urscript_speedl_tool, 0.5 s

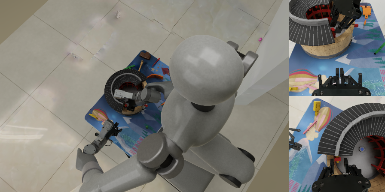R -96 1308 359, -50 87 6, 12 -1 99, 25. L -163 1341 251, 45 58 68, 84 0 -54, 2. Camera 1431, 0 95 30, 100 0 0

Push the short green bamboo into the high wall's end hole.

speedl(in_tool([-0.068, 0.087, -0.089, -0.03, -0.16, 0.13]), a=5) # right
rq_move(198) # right
speedl(in_tool([0.000, 0.000, 0.000, 0.00, 0.00, 0.00]), a=5) # left
rq_move(249) # left
